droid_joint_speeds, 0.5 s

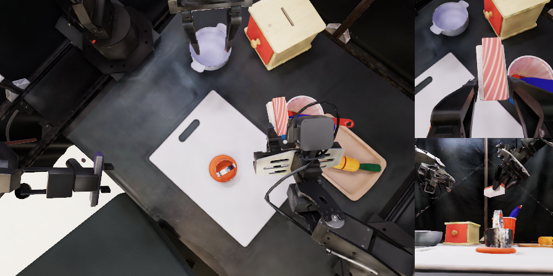R joints 9 -6 28 -58 47 86, 54 -37 203, 52 59 -61, 75 -66 0, 35. L joints 38 -16 27 -33 77 -93, 84 175 217, -38 -40 -84, -74 67 2, 52. Camera -106 10 705, 8 10 -99, 66 -75 -2

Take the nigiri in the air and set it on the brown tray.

[-0.52, -0.86, 0.60, 1.15, -0.68, -1.86, 1.00, -0.01, -0.01, -0.01, 0.00, 0.01, -0.01, 0.00]
